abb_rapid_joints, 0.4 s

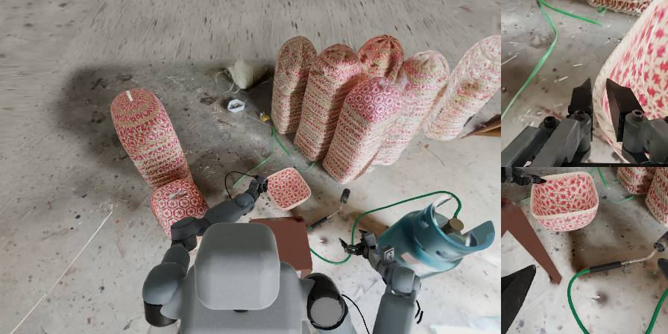R joints -113 62 84 114 25 -24 -57, 295 -449 375, 75 31 -59, 37 -93 -2, 101. L joints 18 -85 49 -45 -59 3 -15, 689 -112 169, 75 -41 -51, -48 -88 0, 14. Camera -94 -25 1537, 53 0 -85, 0 -100 0
T_ROB_R: MoveAbsJ [-113.0,62.3,83.6,113.8,25.5,-23.8,-56.7], vmax, fine, tool0;
T_ROB_R: g_MoveTo 101.4;
T_ROB_L: MoveAbsJ [17.5,-84.8,48.9,-45.4,-59.4,3.4,-14.6], vmax, fine, tool0;
T_ROB_L: g_MoveTo 13.6;

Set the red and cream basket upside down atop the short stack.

T_ROB_L: MoveAbsJ [19.9,-76.8,45.5,-63.6,-62.1,5.3,-23.1], vmax, fine, tool0;
T_ROB_L: g_MoveTo 0.0;
